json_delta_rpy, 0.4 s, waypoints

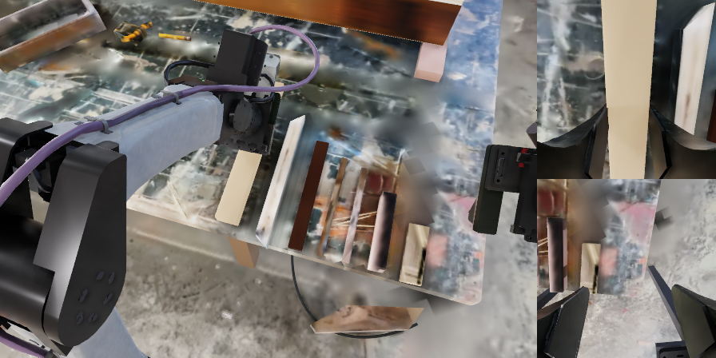R 244 -166 156, 54 -4 -84, -9 -100 -1, 85. L 413 192 51, 52 -12 -84, -22 -97 0, 39. Camera 45 115 624, 46 7 -89, 6 -100 -4

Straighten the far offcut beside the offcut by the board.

{"right": {"position": {"x": 0.0, "y": 0.0, "z": 0.1}, "grip": 0.99}, "left": {"position": {"x": -2.5, "y": -1.2, "z": -5.8}, "rotation": {"roll": -0.1, "pitch": 0.5, "yaw": -0.2}, "grip": 0.00}}
